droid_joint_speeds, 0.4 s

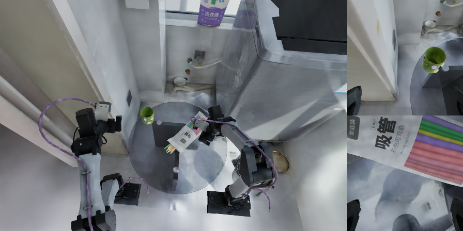R joints 18 96 63 -40 -10 -50, 327 -141 105, 22 26 -94, 92 -37 11, 90. L joints 18 49 58 -45 16 11, 269 321 312, 82 -2 -57, -2 -100 1, 90. Camera -127 15 1026, 52 2 -86, 9 -100 3

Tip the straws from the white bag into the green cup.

[0.00, -0.01, -0.02, 0.03, 0.00, 0.00, 0.00, 0.00, 0.00, 0.00, 0.00, 0.00, 0.00, 0.00]
